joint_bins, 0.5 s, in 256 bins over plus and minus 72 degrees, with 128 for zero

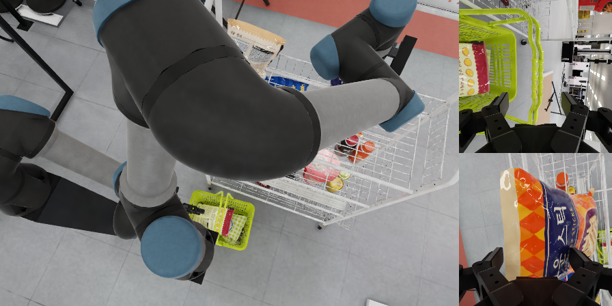R joints -220 -70 102 -136 -89 60, 576 -548 1034, 20 -14 -97, -96 15 -22, 85. L joints -272 53 53 -265 -82 -94, 157 -173 350, 11 -93 -35, 5 -35 93, 68. Camera 24 -364 1710, 31 11 -94, 32 -95 0

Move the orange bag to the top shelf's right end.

128 124 123 149 121 126 186 128 128 128 128 128 128 204
